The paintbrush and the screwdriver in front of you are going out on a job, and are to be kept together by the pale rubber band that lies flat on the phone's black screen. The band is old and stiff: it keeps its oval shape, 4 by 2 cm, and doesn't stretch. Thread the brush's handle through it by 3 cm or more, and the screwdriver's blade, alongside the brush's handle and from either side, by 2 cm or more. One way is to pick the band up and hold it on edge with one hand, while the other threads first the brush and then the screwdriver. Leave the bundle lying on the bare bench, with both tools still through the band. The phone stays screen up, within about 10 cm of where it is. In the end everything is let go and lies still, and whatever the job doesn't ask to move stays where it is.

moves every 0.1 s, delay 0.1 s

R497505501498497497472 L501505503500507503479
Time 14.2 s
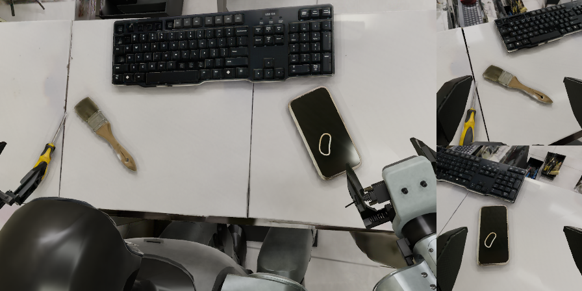C576 R517658259468557576593504536082e517655195 L382662261536557574592494460082e381661200

R494510503496493494472 L503509506500513506479
R494510503496493494484 L503509506500513507489
R493510503496492493500 L502510506499514508500e493489495
R493512503495491493500e507486493 L502512507499516509500e491485495
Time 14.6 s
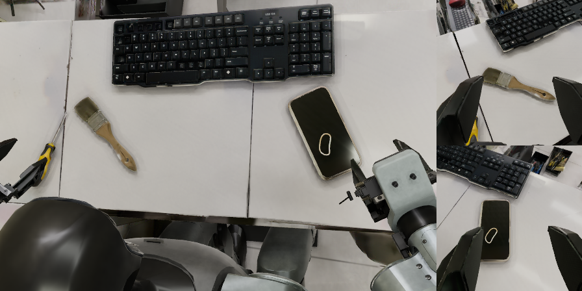C576 R516661259466562571591502542054e517654195 L383664262542559569586499449061e380660200

R494509503496492494500e507484493 L504509506500514506500
R491509503496491495500 L504508507501514506500
R491510505497491494500 L504510507500516507500
R493509503496493495500 L502509505500513507500e491485500
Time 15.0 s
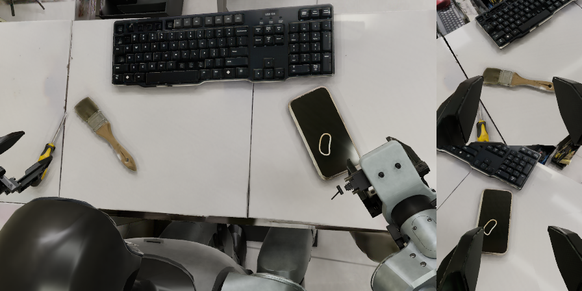C576 R514665260466568564587497549054e519650194 L384668264548563561576505435061e377656199

R493510503496492495500 L501511505500513508500e490484500
R494512503495492493500 L504510506500516507500
R495510503497493494500 L504507507501514505500
R495510502496493494500e507489502 L502509506501514506500
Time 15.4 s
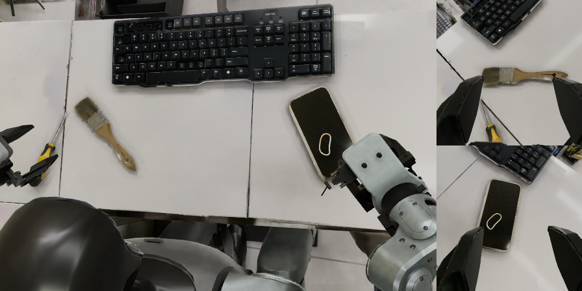C576 R511669261464574557581495558054e521648195 L384672266552569551563510423061e374651201

R495511503496492493500e508488505 L501511506501515509500e491486510
R495509502496493495500 L501509506501513508500e491484508
R494510503497492495500 L502509505500514507500
R494512504496491493500 L504509507501515506500
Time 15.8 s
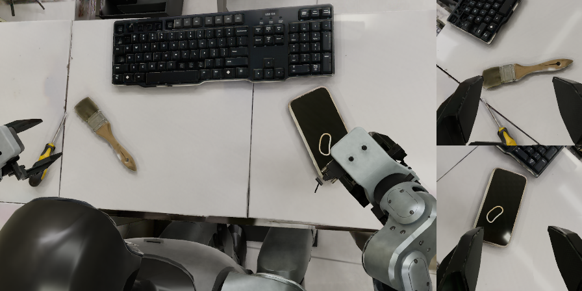C576 R510673261466580550576493565054e524645197 L385676268553574541548514413061e371648204

R495509504497493494500 L502508505501513506500
R496510503496493494500 L500511505500514507500
R495512503496492493500 L501512506500516508500e493486517
R497510503497493494500 L500509505500513507500e494484514
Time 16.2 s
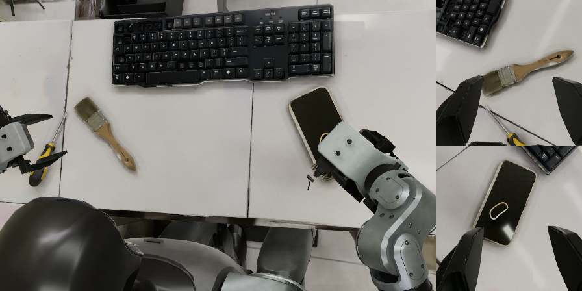C576 R508677262467585542569491572054e526643200 L386680270554578532531517406061e369646209

R496510503497493494500 L501510504500513506500
R496511503496492493500 L504510506501515505500
R497509503497493494500 L502508506501513506500
R497511502496493494500 L500511503500514508500
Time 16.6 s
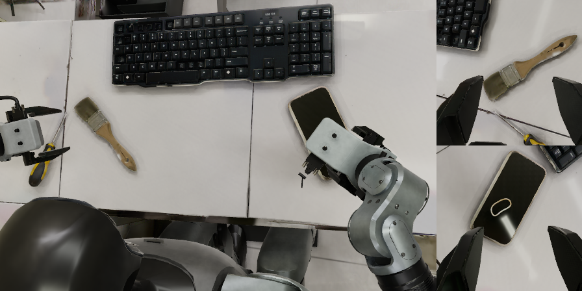C576 R506681262470589535561490579054e527641204 L386683272553582522513518403061e368642215

R496512503496492493500 L500512504500516508500e499492519
R497509503497493494500 L500509504500513507500e499491517
R497512502496493494500 L499512502499513507500
R498513503495492493500 L501513504500515507500
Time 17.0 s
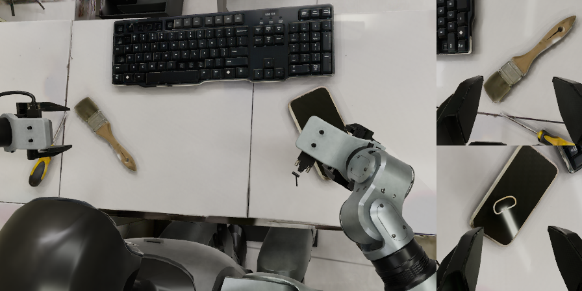C576 R505685263473592527553490584054e528639209 L387687273548587513495518402061e367641221

R498510503496493494500 L499510504500513507500
R499512500495494494500 L499513501499514508500
R498513501495493493500 L499513502499516509500e504502517
R500510502497494494500 L499510504500513507500e503499515
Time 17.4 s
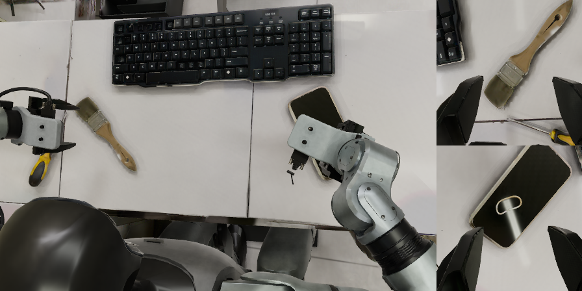C576 R503689264477595520544492589054e529638215 L387691274543590505477516404061e369643226

R500512500496494494500 L497511501499513507500
R500512501496493493500 L498511502500513507500
R499510503497492493500 L499509504501514507500
R500511500496494494500 L497509503500513508500
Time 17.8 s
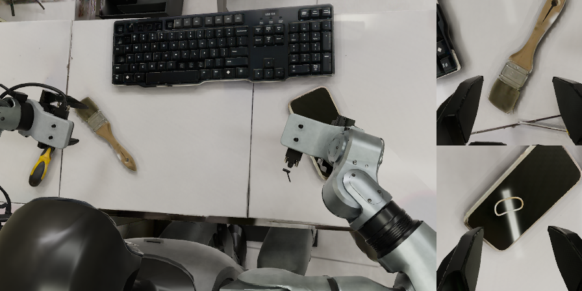C576 R502693265483597515536492593054e528639220 L388696275537593498460513409061e370644232

R499510500496494495500 L498508504500512507500e504498513
R499509502497494495500 L498507504500511506500e504496513
R500508501497495495500 L498507502500510506500
R500506502498496496500 L498507502500509505500
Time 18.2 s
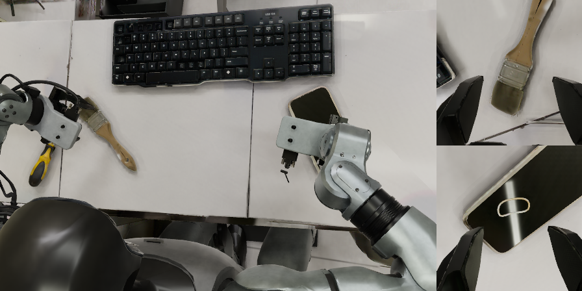C576 R502697264488599508529495596054e527640224 L387699276529595492447509416061e372645236

R500505502498496496500 L499505503501509504500
R500504503499496496500 L499504504502508504500
R499504503499496497500 L499503504502507504500
R499503504499497497500 L500502505502506503500e502495508
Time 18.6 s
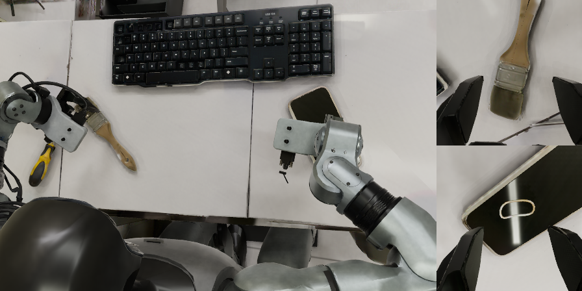C576 R502700264492600504524497597054e526641227 L387702276523597488438505422061e373646238

R499503504499497498500 L500501506502506502500e502493509
R500501504500498498500 L499501504501505502500
R500501504500498498500 L500501503500504502500
R499500505501497498500 L500500504501504502500
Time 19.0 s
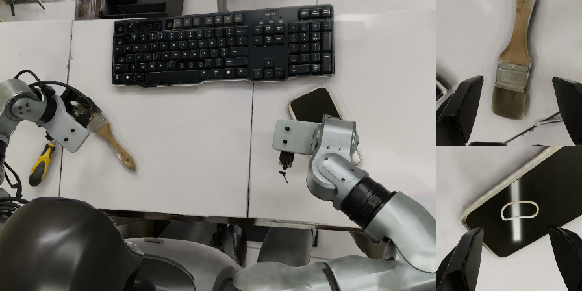C576 R501702264495600502521499598054e526642229 L387703276519597487433503426061e374645241

R499501504500497498500 L500500505501504502500
R499501504500497498500 L500500505502505502500
R499501505500497498500 L500500505502505502500
R499501505500497498500 L500500505502505502500
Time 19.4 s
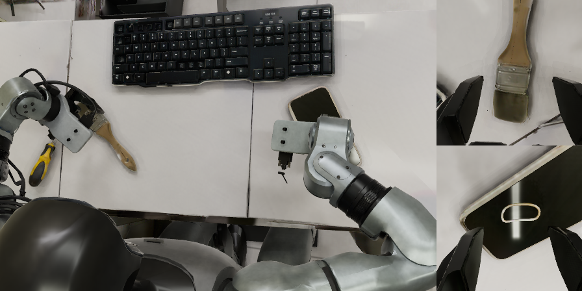C576 R501703264497600500518501598054e525643230 L387705276516598485429501429061e375646242

R499501505500497499500 L500500506502505502500
R499501505501497499500 L500500506502504502500
R499500505501497499500 L500500506502504502500e502495506
R498500505501497498500 L500499505502504502500e502494506
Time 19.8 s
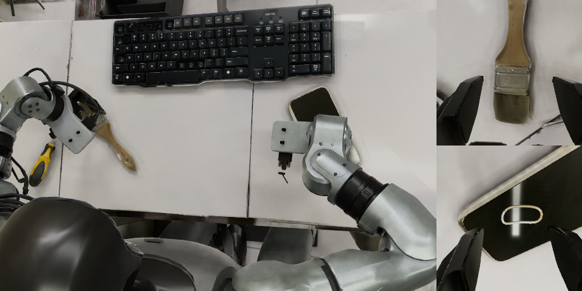C576 R501704264499600498515502599054e524643231 L387706277513598485426499433061e376646243

R498499505 L500499504501503501500
R499498505 L500498503
R500497505 L500496505
R499496505 L501496505
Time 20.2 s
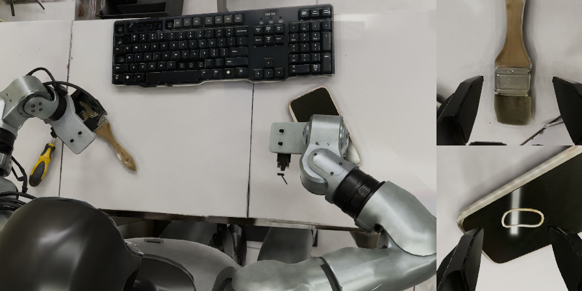C576 R501705264501600498513502599054e524644232 L387707277511598484424498435061e376646244

R499496505 L500496505
R499496505 L500497504
R499497504 L500498503
R499498503 L500498502
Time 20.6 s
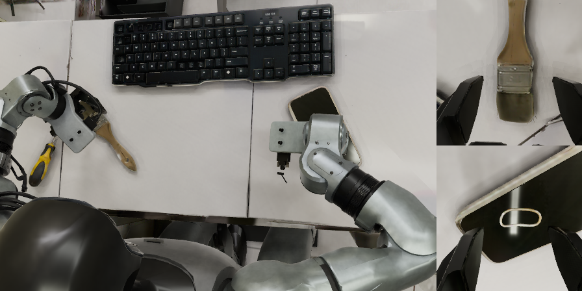C576 R501705264501600498513502599054e524644232 L387706277511598485423499436061e376645244

R499498503
R500499502
hold
hold
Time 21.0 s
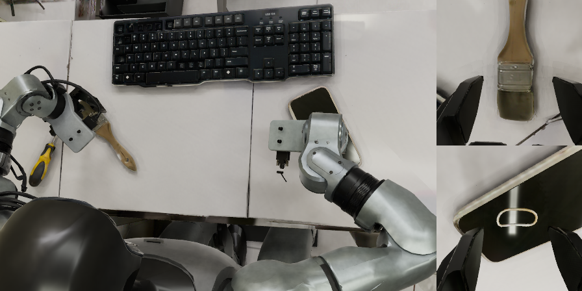C576 R501704265501600499513501599054e524643233 L387706278511598485424499436061e376645245

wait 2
R501503500 L499502502
R501505500 L499504503
R502506500 L498506503500501500500
R501506501500501500500 L499507501
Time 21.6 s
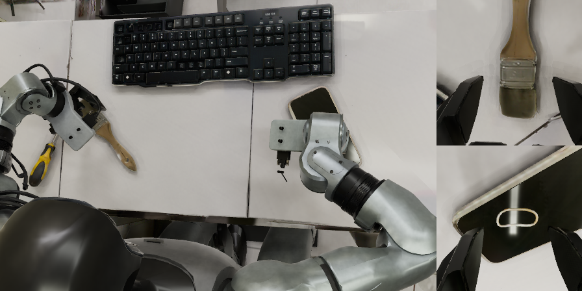C576 R501705265501600499513501599054e524644233 L387706279512598486424500435061e377645245

R501505501 L499506500
R500504500 L499506499
R501504499 L500506499
R500504499 L500506498
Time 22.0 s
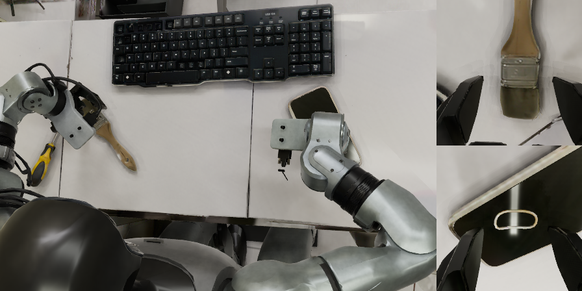C576 R501706265501600499515501599054e523645232 L386708280512598486423500436061e378646247

R500504499 L500506498
R500504499 L500506498
R500504499 L501506498
R500504498 L501505498
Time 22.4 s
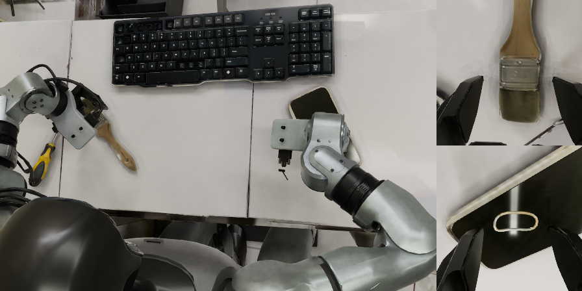C576 R501707265501600499515501599054e523645232 L386709280512598486423500436061e379647247

R500504498 L501505498
R500504498 L500506498
R499504498 L500506498
R499505498 L500506498
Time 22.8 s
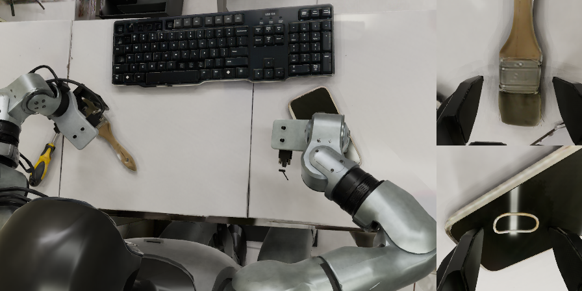C576 R501708265500600499515501599054e523645232 L386710280512598486423500436061e380647247

R500504498 L501505498
R501503498 L501504498
R500503498 L501502498
R500503498 L501502498
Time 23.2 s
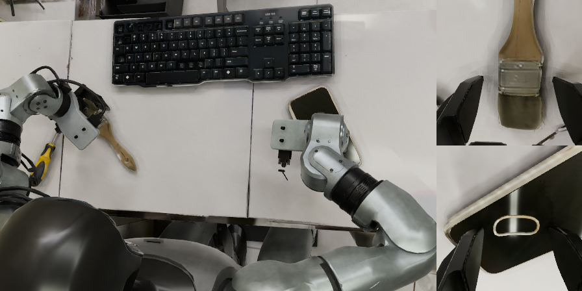C576 R501708265500600499514501599053e523646232 L386711280512598486423500436061e380648248

R501503498 L501502498
R501503498 L500502498
R500502498 L501501499
R500502497 L500501499
R500503497
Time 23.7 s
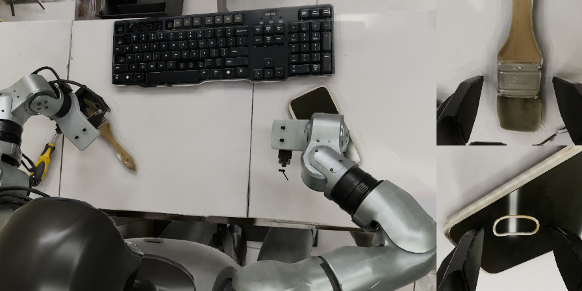C576 R501708266501600500514500599053e523646232 L386712279511598486423500436061e380648248

R500503497
R500502497
R500502497
R500502497
R500502497
R499502497499500500479 L500500500500500500463
R500502497499500500479 L500500500500500500463
R500502497499500500488 L500500500500500500477
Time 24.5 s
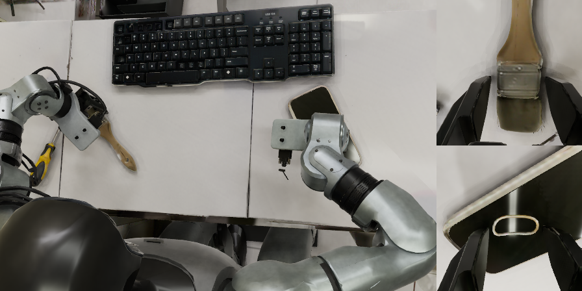C576 R501708266501600500514500599041e523646232 L386712279511598486423500436042e380648248

R499500497 L500500500500500500489
R499500497 L500500500500500500489
R499501497 L500500500500500500489
R499500497499500501506
R499500497
R499500497
hold
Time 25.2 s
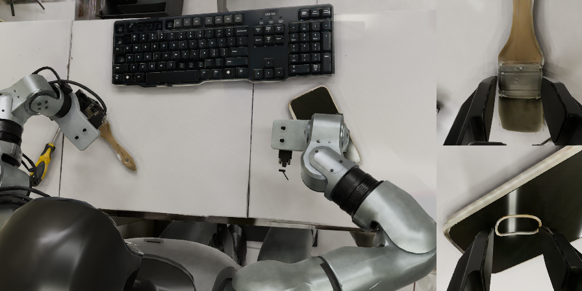C576 R501708266501600500514500599037e523646232 L386712279511598486423500436037e380648248

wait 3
R500494500 L500494500
R501488500 L500488500
R500488502 L502488501
R493490505503500504500 L504492501500498499490
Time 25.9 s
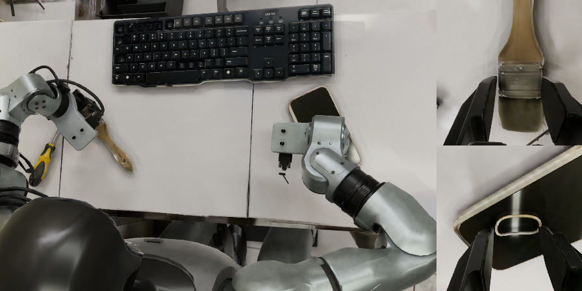C576 R501707264500600497514503599037e524645232 L385710279510598485422498437037e379647247

R487491506504500508500 L503494500500495499490
R484491507504501510500 L502494500500494499490
R482490508505500511500 L503494500501493498490
R488492508504500508500 L504495501501495498490
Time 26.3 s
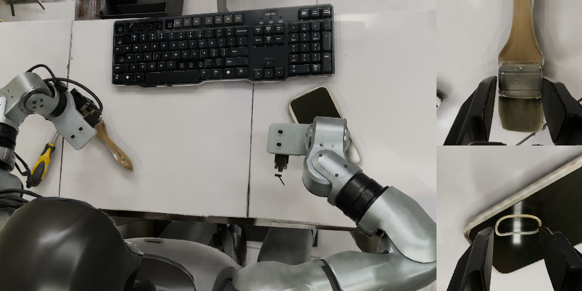C576 R498705263492600498515503599037e524645230 L386708279510598485425498434037e378646246

R486494507504500508500 L503495500501495498490
R485495507505500509500 L504495500501495498490
R482496507505501511500 L504495500500494499490
R480495507505500512500 L505494500500494499490
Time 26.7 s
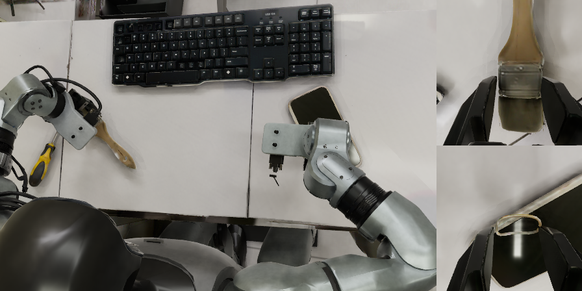C576 R494705263482598499515503599037e524646228 L386707279511598486428498430037e376646244

R485495508505500508500 L504495500500495498490
R486495507504501508500 L504496499501494498490
R483496507504501509500 L505496499501494498490
R480496506504500512500 L505496499501494499490
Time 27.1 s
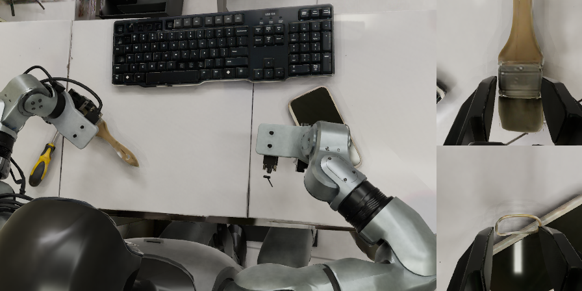C576 R488704263471596502516503599037e524647226 L387706278511598487432498426037e375645243

R481496507505500512500 L506495500501494498490
R487496507504501508500 L505496500500495498490
R486495507504501508500 L505497499500495498490
R484496507504501509500 L505497498500494499490e496493498
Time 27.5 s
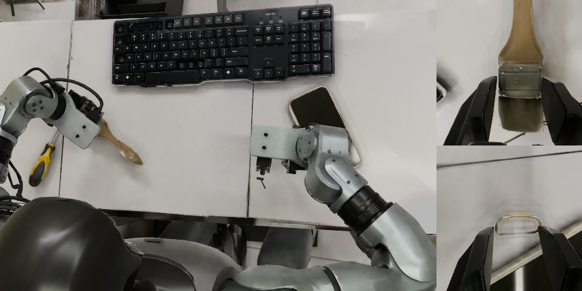C576 R483704263460592503516503599037e523650224 L388705278512598488436498423037e374644241

R481497506505501511500 L506497498500493499490e496492497
R481497506505501512500 L506498497500493499490
R487496506504500509500 L506500497500495498490
R487495507504500508500 L504499497500495499490
